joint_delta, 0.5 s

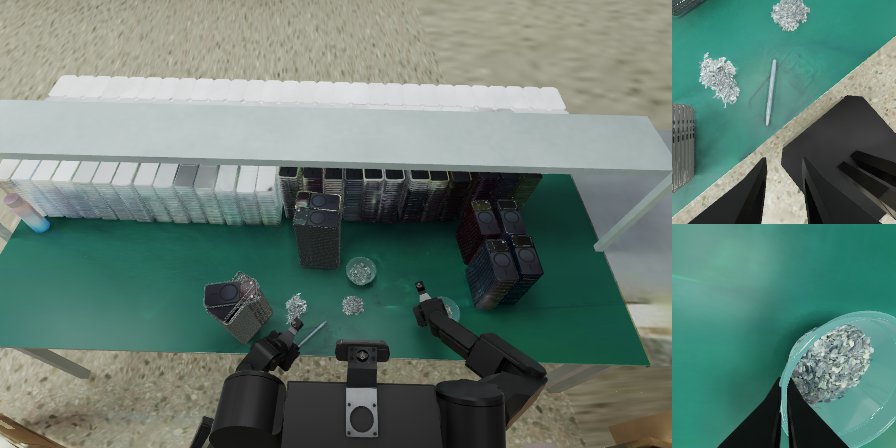R joints -27 38 62 -85 -38 -29 65, 404 -283 61, 24 -19 -95, 26 -93 25, 3. L joints -18 -24 -7 127 26 -18 -74, 245 173 192, 40 -31 -86, -63 -78 -1, 27. Camera -108 48 1356, 57 0 -82, 2 -100 1

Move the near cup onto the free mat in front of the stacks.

R505489500526497505478497 L500500500500500500500501
